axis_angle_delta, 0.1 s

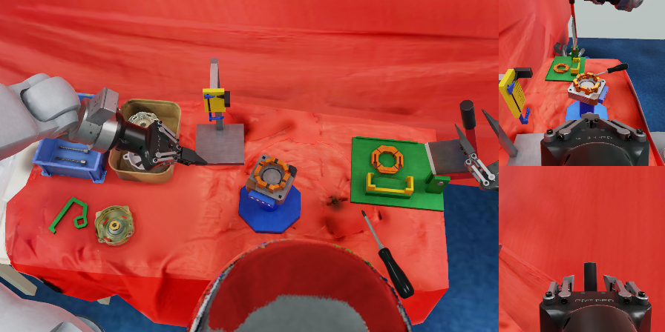R 514 -297 304, 83 53 13, 46 -81 36, 48. L 440 165 191, 7 -82 -57, -100 -9 0, 0. Camera -33 21 1107, 46 5 -89, 12 -99 0

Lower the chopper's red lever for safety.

right position: 2.1 0.6 -0.6; rotation: -0.13 0.88 -0.45 1.2; gripper: 4.0
left position: 0.0 0.0 0.0
